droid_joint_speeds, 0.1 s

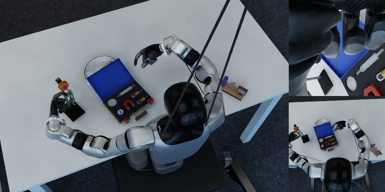R joints -77 -30 50 31 38 48 51, 335 39 233, -45 89 -2, 75 37 -54, 43, tips -38 67 132, -37 123 131, -32 75 77, -47 78 73, -57 80 60. L joints -11 42 48 30 3 4 -66, 297 344 181, 40 -92 -1, 91 40 -7, 15, tips 14 81 129, 12 110 128, 14 82 77, 29 84 75, 42 84 66. Camera -418 243 1305, 49 -14 -86, -28 -96 0

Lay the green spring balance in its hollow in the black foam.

[0.00, 0.00, 0.00, 0.00, 0.00, 0.00, 0.00, 0.46, 0.000, 0.000, 0.000, 0.000, 0.000, 0.000, 0.000, 0.000, 0.000, 0.000, 0.000, 0.000, 0.000, 0.000, 0.000, 0.28, -0.16, 0.11, -0.55, -0.07, 0.26, -0.02, 1.00, 0.000, 0.000, 0.000, 0.000, 0.000, 0.000, 0.000, 0.000, 0.000, 0.000, 0.000, 0.000, 0.000, 0.000, 0.000]
